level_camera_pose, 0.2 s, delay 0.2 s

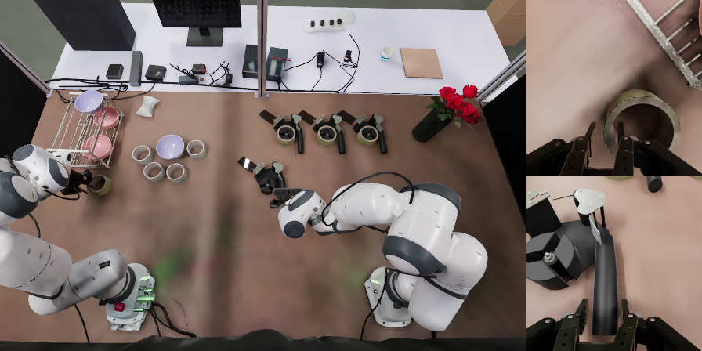R 109 1157 355, -1 83 56, 100 0 1, 43. L -788 1127 396, 1 100 0, 67 0 74, 28. Camera 1182, 1 92 38, 100 -1 0
R527789339499583556600500501043 L303782349501600500567500574028

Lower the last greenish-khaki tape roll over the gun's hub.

L303782349500600500568500573028
